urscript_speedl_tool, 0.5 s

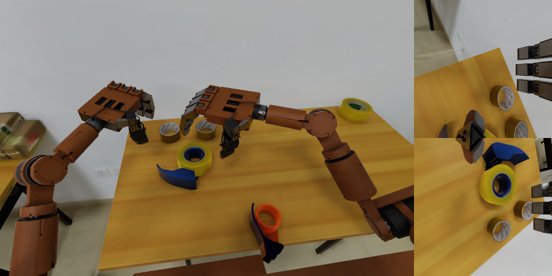R 33 470 440, 15 98 -9, 22 -12 -97, 114, tips -128 -32 146, -224 -161 112, -203 -194 107, -175 -220 94. L -237 478 501, -3 100 -7, -51 5 86, 97, tips -133 46 138, -189 156 122, -164 185 120, -136 209 108. Base. Head -8 45. Camera 616, 0 71 70, 100 0 0

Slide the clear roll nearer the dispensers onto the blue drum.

speedl(in_tool([0.014, 0.012, 0.001, -0.01, 0.01, 0.00]), a=5) # right
rq_move(0) # right
set_thumb([0.000, 0.000, 0.000]) # right
set_index([0.000, 0.000, 0.000]) # right
set_middle([0.000, 0.000, 0.000]) # right
set_ring([0.000, 0.000, 0.000]) # right
speedl(in_tool([0.000, 0.000, 0.000, 0.00, 0.00, 0.00]), a=5) # left
rq_move(53) # left
set_thumb([0.000, 0.000, 0.000]) # left
set_index([0.000, 0.000, 0.000]) # left
set_middle([0.000, 0.000, 0.000]) # left
set_ring([0.000, 0.000, 0.000]) # left
set_base([0.000, 0.000, -0.002])
set_head([0.00, 0.00])
